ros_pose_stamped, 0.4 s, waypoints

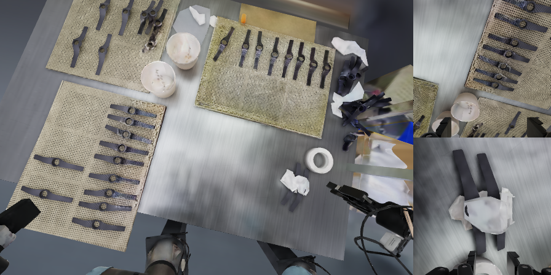R 410 -280 118, 25 32 -91, 42 81 40, 40. L 341 448 427, 46 13 -88, -30 95 -1, 88. Camera 450 236 583, 11 -3 -99, 20 -98 5
right_pose: {position: {x: 0.4101, y: -0.2795, z: 0.1178}, orientation: {x: 0.238, y: 0.949, z: 0.191, w: 0.083}}
right_gripper: {position: 0.0402}
left_pose: {position: {x: 0.3411, y: 0.4475, z: 0.4270}, orientation: {x: -0.147, y: 0.958, z: 0.032, w: 0.244}}
left_gripper: {position: 0.0876}

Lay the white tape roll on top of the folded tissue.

right_pose: {position: {x: 0.4945, y: -0.3519, z: 0.0668}, orientation: {x: 0.232, y: 0.973, z: 0.001, w: -0.002}}
right_gripper: {position: 0.0519}
